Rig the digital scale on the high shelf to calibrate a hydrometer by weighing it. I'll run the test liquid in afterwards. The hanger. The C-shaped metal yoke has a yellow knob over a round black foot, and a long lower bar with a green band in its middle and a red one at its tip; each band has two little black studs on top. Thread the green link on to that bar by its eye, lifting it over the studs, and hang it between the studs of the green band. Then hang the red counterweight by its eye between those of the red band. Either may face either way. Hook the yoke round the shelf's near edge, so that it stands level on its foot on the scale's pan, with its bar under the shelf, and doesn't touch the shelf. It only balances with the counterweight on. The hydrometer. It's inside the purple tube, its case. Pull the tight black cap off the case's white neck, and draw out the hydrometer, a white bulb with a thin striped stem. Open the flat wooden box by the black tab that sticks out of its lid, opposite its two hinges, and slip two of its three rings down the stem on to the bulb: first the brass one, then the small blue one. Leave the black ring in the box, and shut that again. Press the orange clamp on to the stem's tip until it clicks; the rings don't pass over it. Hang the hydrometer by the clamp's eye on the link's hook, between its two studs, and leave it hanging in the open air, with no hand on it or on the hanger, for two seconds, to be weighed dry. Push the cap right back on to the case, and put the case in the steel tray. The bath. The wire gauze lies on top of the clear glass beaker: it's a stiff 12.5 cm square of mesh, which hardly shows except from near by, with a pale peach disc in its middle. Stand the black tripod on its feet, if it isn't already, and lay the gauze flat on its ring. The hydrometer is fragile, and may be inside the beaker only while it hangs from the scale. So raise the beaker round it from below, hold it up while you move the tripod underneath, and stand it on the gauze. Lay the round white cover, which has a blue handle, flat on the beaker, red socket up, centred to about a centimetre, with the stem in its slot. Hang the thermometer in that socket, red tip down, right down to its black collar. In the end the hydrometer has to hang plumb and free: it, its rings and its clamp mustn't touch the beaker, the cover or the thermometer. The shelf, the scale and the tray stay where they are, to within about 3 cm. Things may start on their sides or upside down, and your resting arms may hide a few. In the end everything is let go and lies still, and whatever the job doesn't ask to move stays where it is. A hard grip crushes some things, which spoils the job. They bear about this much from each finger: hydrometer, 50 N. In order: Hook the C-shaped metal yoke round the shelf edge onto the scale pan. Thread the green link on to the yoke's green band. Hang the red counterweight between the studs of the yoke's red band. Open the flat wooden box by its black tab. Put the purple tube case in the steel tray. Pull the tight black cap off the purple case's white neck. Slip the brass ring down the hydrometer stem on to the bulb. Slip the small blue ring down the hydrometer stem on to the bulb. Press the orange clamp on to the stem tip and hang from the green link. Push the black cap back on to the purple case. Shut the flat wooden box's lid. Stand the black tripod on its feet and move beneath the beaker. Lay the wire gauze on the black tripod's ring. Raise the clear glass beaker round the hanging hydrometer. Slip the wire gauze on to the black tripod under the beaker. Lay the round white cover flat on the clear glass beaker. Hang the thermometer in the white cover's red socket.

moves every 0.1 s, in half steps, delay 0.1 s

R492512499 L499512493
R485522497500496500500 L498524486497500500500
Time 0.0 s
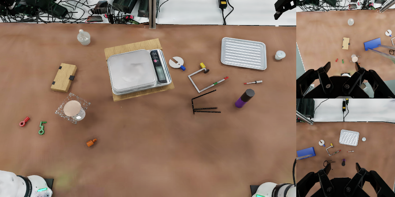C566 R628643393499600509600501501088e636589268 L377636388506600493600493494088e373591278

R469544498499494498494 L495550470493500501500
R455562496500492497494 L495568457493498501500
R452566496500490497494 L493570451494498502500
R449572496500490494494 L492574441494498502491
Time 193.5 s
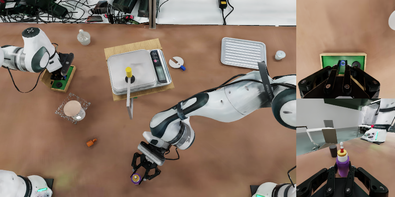C566 R489744261446540426420500560040e604629307 L385751395500600500480500402019e373608306

hold
L500496497
L500490497
L500470497
L500448497
L499410496
L498376491
L509358474497508503490
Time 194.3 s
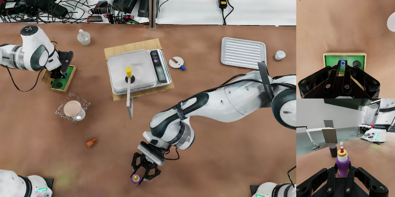C566 R489744261446540426420500560040e604629307 L386746396501600501480502402019e372606303

L522352458497514503490
L536378438498522504490
L546406421498526504490
L548430414495526504490
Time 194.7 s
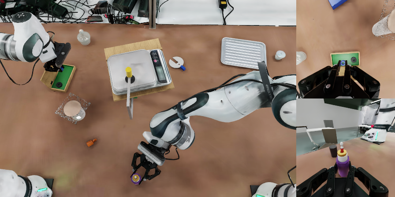C566 R489744261446540426420500560040e604629307 L390728394501600502473502404019e374598293

L548444412495528504490
L547446413495528504490
L548446414498530504490
L550446410498528504490
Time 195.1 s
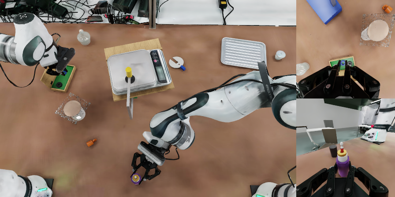C566 R489744261446540426420500560040e604629307 L399721384501600501459501409019e376593283

L550444408498528504490
L549444406498528504490
L546446406498528504490
L546448406500528503490
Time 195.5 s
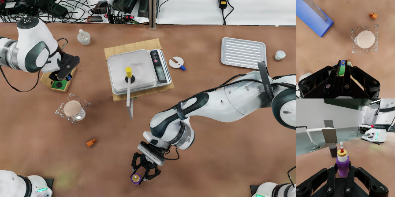C566 R489744261446540426420500560040e604629307 L408716373501600500445501416019e379589273

L546450406500528503490
L545454404501528504490
L543456403501528504490
L543456403501526504490
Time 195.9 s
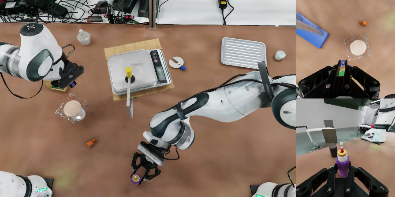C566 R489744261446540426420500560040e604629307 L416711361501600500433501425019e381587262

L545458401500526503490
L543458403500526503490
L545460404500526503490
L545462404501526504490
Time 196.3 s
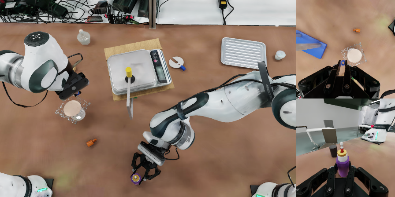C566 R489744261446540426420500560040e604629307 L424708350501600500425501434019e382586253

L545464404503524503490
L545466404501524502490
L543468403501524502490
L542468404501522502490
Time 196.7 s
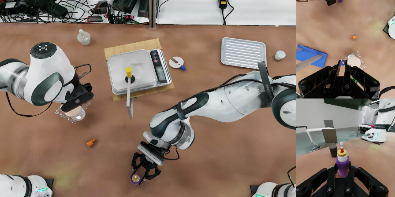C566 R489744261446540426420500560040e604629307 L432706338501600500417500445019e381586243

L542470404501522502490
L543472406501522502490
L543474406501522502490
L544476407501520502490
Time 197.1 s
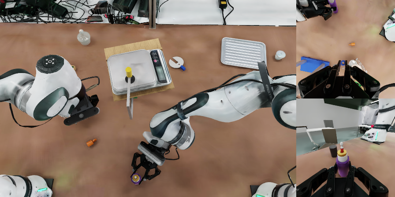C566 R489744261446540426420500560040e604629307 L440704325501600500411500455019e379587235

L544478407501520502490
L546480409501518502490
L544480410501518502490
L545482411501516502490
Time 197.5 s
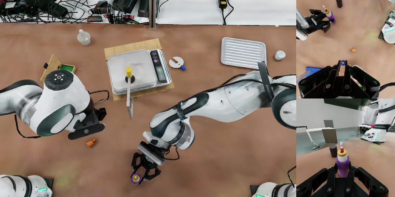C566 R489744261446540426420500560040e604629307 L449704311501600500406500467019e377588229

L548484412501516502490
L548484412501514502490
L532484433501508502490
L535484436503504500490
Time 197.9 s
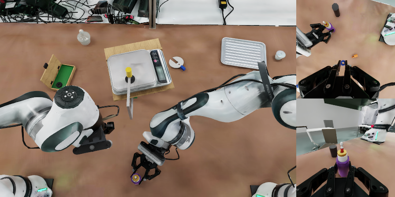C566 R489744261446540426420500560040e604629307 L457704299500600499403500478019e375589227

L542484435503504500490
L553486426503506500490
L544484441
L553488439503504500490
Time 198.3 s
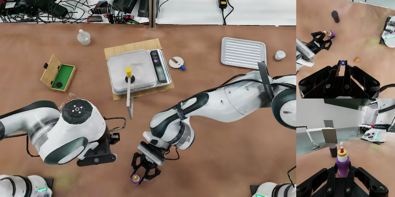C566 R489744261446540426420500560040e604629307 L463705290500600500401500483019e374589226

L560492438502504499490
L571496432500504500490
L581502426499504498490
L588508425497504500490
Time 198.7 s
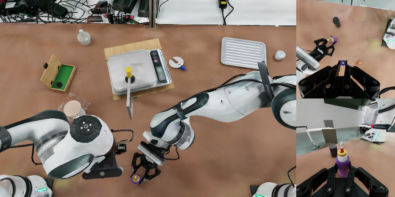C566 R489744261446540426420500560040e604629307 L468705283499600502401500487019e375589226

L588510428497504500490
L588514433
L583514443498502501490
L573512453
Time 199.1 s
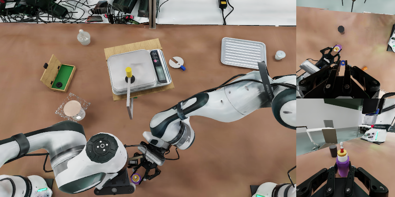C566 R489744261446540426420500560040e604629307 L480708271500600501400500492019e380588231

L564516467
L553518479
L539514490
L527516498
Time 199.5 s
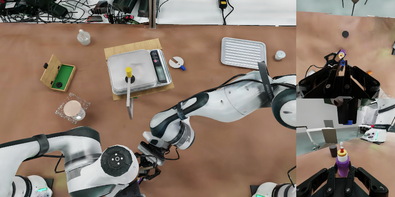C566 R489744261446540426420500560040e604629307 L487712264500600499400500493019e386587238

L520514504
L515512508
L512512508
L512512508
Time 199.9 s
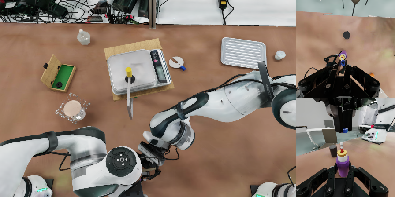C566 R489744261446540426420500560040e604629307 L489715264500600498400500493019e389587243

L511512507506498500490
L509510508506498500490
L506508508506496500490
L506508508506496500490
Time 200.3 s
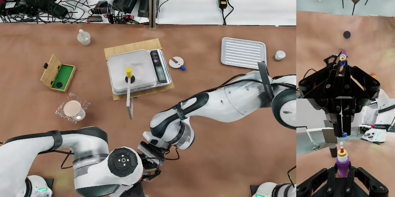C566 R489744261446540426420500560040e604629307 L489717263500600498400500494019e390587246

L505504509506496500490
L505502509506496500490
L505498509506496500490
L506498510506496500490
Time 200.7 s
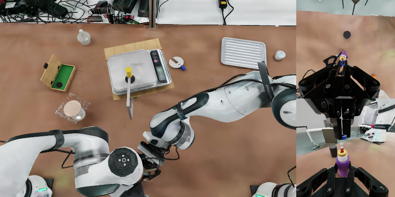C566 R489744261446540426420500560040e604629307 L489718263500600498400500494019e391587247

L506496510507496499490
L505496509507496499490
L505496509506496500490
L505496509507496502490
L505496509506496500490
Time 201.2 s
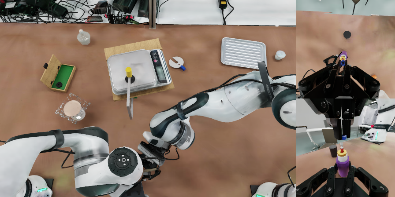C566 R489744261446540426420500560040e604629307 L490718263500600498400500494019e391587247

L505496509506496500490
L505496509506496500490
L505496509506496500490
L504496507506496500490
L504496507506496500490
L504496507506496500490
L505496509506496500490
L505496509506496500490
L505496506506496500490
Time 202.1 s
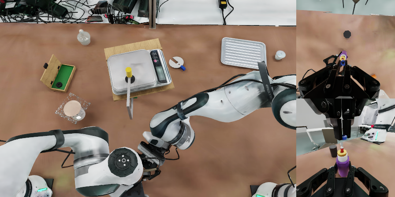C566 R489744261446540426420500560040e604629307 L490718264500600498400500494019e391587247

L505496506
L505496506
L505496506
L505496506
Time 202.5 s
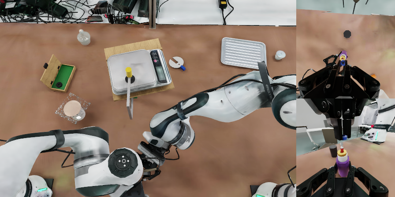C566 R489744261446540426420500560040e604629307 L489718264500600499400500493019e391587247

L505496503
L506496500
L504496499
L504498499
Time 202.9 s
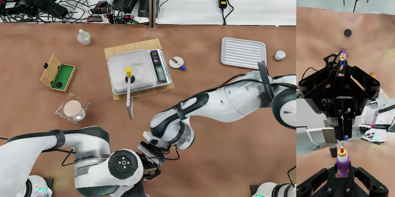C566 R489744261446540426420500560040e604629307 L490718265500600501400500492019e391587247

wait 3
L503500497
L503502497
L505504496
L505506496
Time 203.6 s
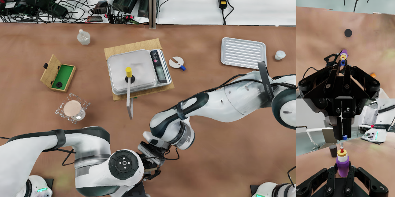C566 R489744261446540426420500560040e604629307 L490718265500600501400500492019e391587247

L506506495
L506506495
L505504496
L503502497
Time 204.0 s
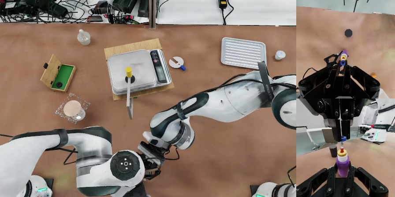C566 R489744261446540426420500560040e604629307 L491719264500600501400500492019e392588248

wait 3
L500502500
hold
L500506500
L499508498
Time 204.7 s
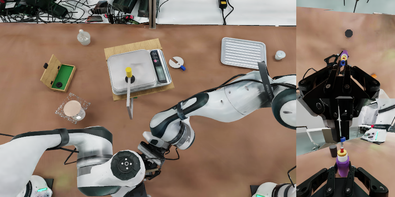C566 R489744261446540426420500560040e604629307 L491719264500600501400500492019e392588249

L499512498
L499514498
L497516500
L497516500
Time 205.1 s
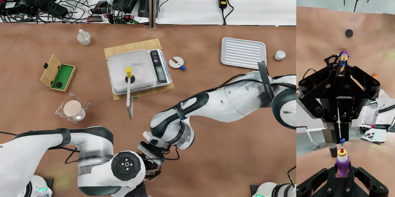C566 R489744261446540426420500560040e604629307 L491720264500600501400500492019e393588250

L497514500
L496512501
L496508501
L494506502
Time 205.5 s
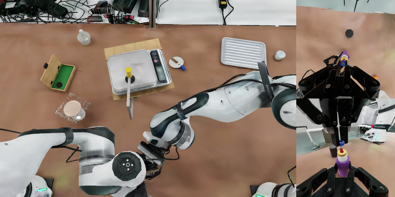C566 R489744261446540426420500560040e604629307 L492721264500600501400500492019e394588252

L494504502
L494504502
L495504504
L495504504
L494504502
L494504502
L494504502
L494504502
L494504502
L494504502
L494502502
L495502504
L497508503
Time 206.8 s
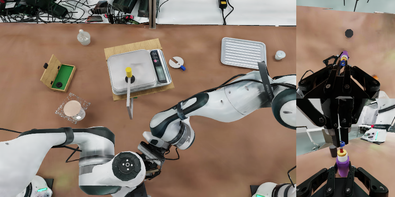C566 R489744261446540426420500560040e604629307 L491722264500600500400500492019e394588252

L498514501
L497518500
L497522497
L500522497
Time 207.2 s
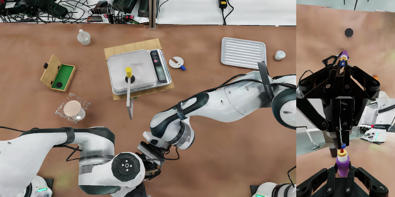C566 R489744261446540426420500560040e604629307 L491724264500600501400500492019e395588253

L500522497
L502516499
L500510500
L500506503
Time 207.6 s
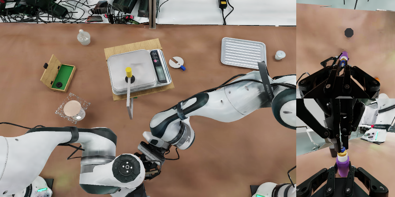C566 R489744261446540426420500560040e604629307 L491726263500600501400500492019e396589256

L498502504
L500500506
L498500504
L498500504
L498500504
L498500504
L498500504
L498500504
L498500504
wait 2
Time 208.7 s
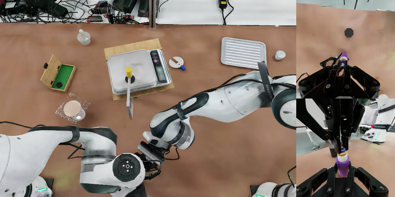C566 R489744261446540426420500560040e604629307 L491727263500600500400500492019e397589257

hold
hold
hold
L502498499500500500514
L502498499500500500511
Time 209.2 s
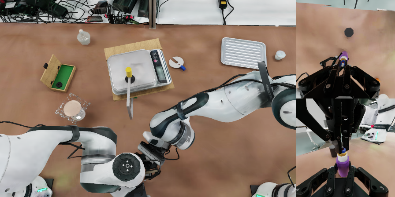C566 R489744261446540426420500560040e604629307 L491727264500600500400500492019e397589257

L502498499500500500511
L502498499500500500506
hold
hold
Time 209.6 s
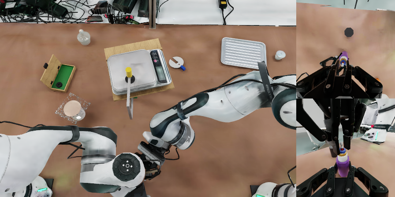C566 R489744261446540426420500560040e604629307 L491727264500600500400500492030e397589257

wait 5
L502488499
L500478500
L500450500
L497426500
L484400509505504503500
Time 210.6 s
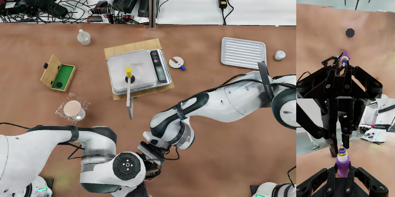C566 R489744261446540426420500560040e604629307 L492725264501600499400501491030e395589255

L469386516511504504500
L443386535518506506500
L421390552521508506500
L409412562520512504500
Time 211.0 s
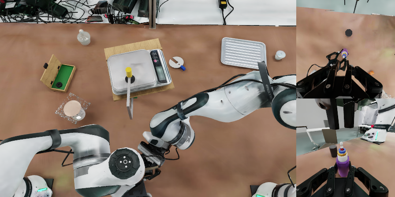C566 R489744261446540426420500560040e604629307 L490711267500600504400500492030e388587242

L404434563517516504500
L404454560511518504500
L405472558505524503511
L407482558500528503511
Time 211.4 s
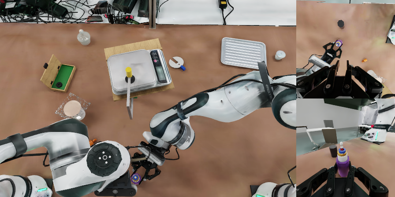C566 R489744261446540426420500560040e604629307 L481700276499599513400499497030e377588229

L415490551497528503511
L415500551491534502500
L417506550488538502500
L433508536488534502500
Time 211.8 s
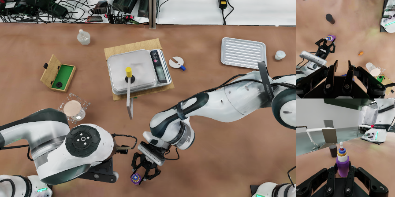C566 R489744261446540426420500560040e604629307 L469697288500599515401498513041e370589225

L435516537487536500500
L436522536486542499500
L439530536485544497500
L442534537483544496500
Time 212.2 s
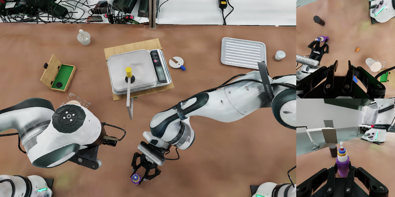C566 R489744261446540426420500560040e604629307 L460699296501600509405498530041e366589227

L454534529483540496500e482492544
L463536521483536496500e484490553
L472536516485532497500
L476540518487532500500
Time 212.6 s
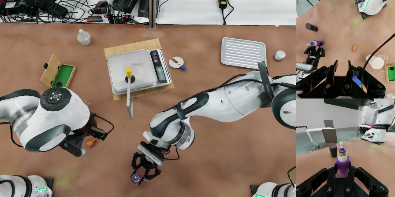C566 R489744261446540426420500560040e604629307 L452702302504600502412503547041e363588232

L477542519490530501500
L479542518490528501500
L480544514488528502500
L480542514488528502500
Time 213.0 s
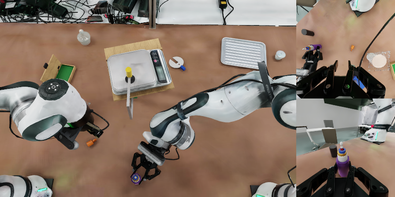C566 R489744261446540426420500560040e604629307 L448706305505600496418506557041e358588243

L480540514490528501500
L482536516490528501500
L480536517490528501500
L480534517490530501500
